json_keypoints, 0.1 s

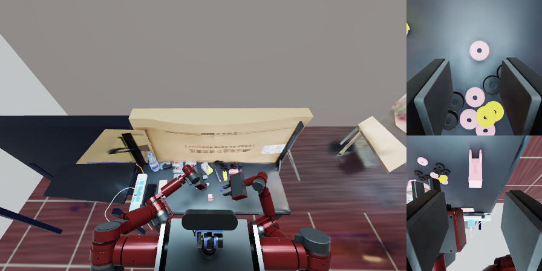R 366 -113 158, 0 70 -72, -100 0 0, 37. L 480 31 48, 12 -38 -92, -97 -25 -2, 34. Camera -90 5 1241, 65 2 -76, 2 -100 -2
{"right": {"points": [366.5, -196.3, 243.9, 394.9, -112.5, 157.9, 337.9, -112.7, 157.8]}, "left": {"points": [465.5, 75.9, 158.6, 453.5, 23.9, 47.7, 506.1, 37.5, 49.0]}}

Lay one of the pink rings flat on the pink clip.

{"right": {"points": [366.7, -196.2, 244.0, 394.6, -112.5, 158.0, 338.4, -112.7, 157.9]}, "left": {"points": [467.7, 57.8, 140.9, 458.8, -0.6, 32.9, 510.2, 16.7, 33.0]}}
